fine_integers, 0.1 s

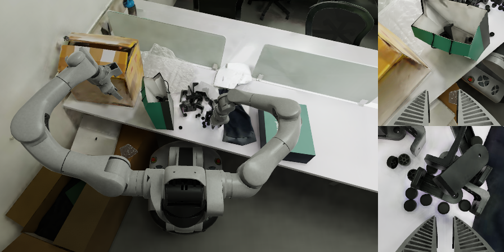R 487 -179 23, 13 3 -99, 27 -96 1, 27. L 502 357 318, 24 -13 -96, -80 -59 -12, 47. Camera -199 -8 1294, 47 0 -88, 2 -100 2
48715,-17869,2308,-30948,-4250,-2155,2741,50181,35732,31817,27592,-14275,4278,4692

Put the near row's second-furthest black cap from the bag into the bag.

49339,-17591,1911,-30929,-4321,-2202,2709,50177,35721,31808,27595,-14257,4277,4846
